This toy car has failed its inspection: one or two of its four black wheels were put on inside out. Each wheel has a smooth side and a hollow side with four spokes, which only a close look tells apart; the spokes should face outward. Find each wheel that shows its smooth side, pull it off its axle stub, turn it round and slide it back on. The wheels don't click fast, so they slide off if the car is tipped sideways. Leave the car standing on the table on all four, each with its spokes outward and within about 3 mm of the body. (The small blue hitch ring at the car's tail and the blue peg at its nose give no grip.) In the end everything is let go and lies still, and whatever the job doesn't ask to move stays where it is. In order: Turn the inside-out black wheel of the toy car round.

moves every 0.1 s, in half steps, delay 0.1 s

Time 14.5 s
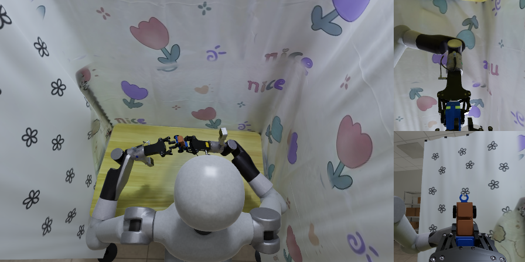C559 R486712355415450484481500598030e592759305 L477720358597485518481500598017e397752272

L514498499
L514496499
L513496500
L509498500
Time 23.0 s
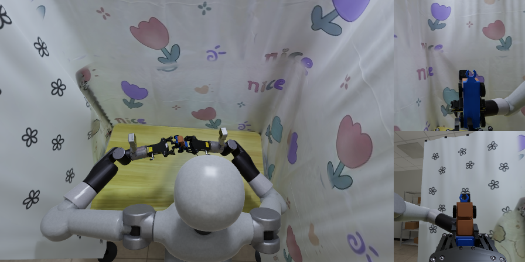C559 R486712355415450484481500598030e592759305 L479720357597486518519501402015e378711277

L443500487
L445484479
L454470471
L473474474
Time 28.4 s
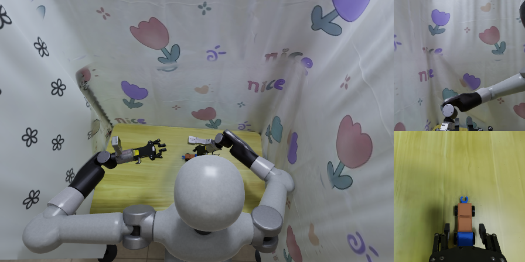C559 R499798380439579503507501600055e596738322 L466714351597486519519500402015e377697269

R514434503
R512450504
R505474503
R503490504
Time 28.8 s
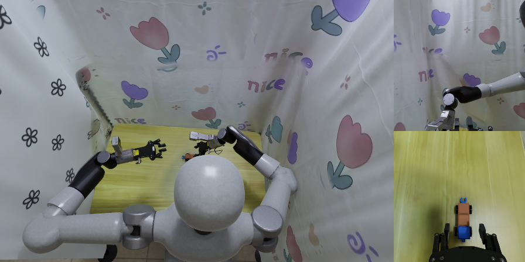C559 R501787380439579504507500600055e599734322 L466714351597486519519500402015e377697269

hold
hold
hold
hold
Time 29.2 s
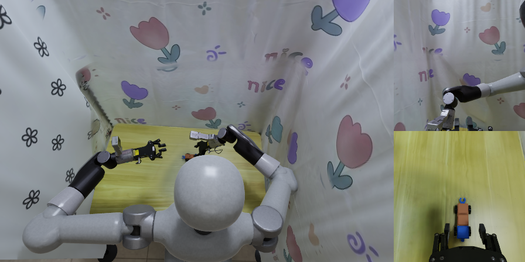C559 R501787380439579504507500600055e599734322 L466714351597486519519500402015e377697269

hold
hold
hold
hold
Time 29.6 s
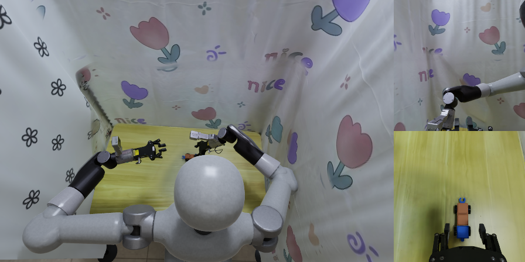C559 R502787380439579504507500600055e599734322 L466714351597486519519500402015e377697269

hold
hold
hold
hold
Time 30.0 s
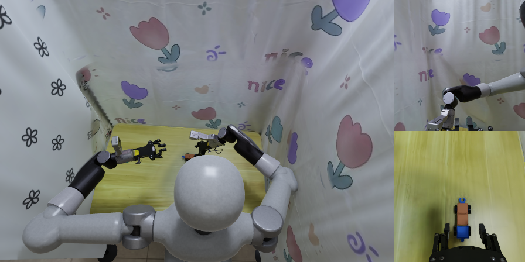C559 R502787380439579504507500600055e599734322 L466714351597486519519500402015e377697269

done
